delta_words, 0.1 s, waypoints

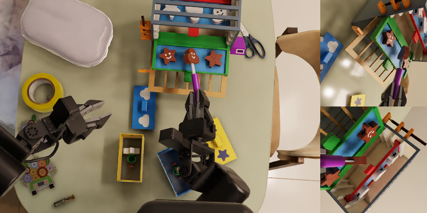R 100 983 251, 5 18 98, 76 -65 8, 18. L -152 965 207, 69 57 45, 55 0 -84, 29. Camera 1168, 0 97 22, 100 0 0

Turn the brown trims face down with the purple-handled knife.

R right 2 up 2 away 1 tipnear 2 tipleft 17 close 18 L right 0 tipaway 0 open 1
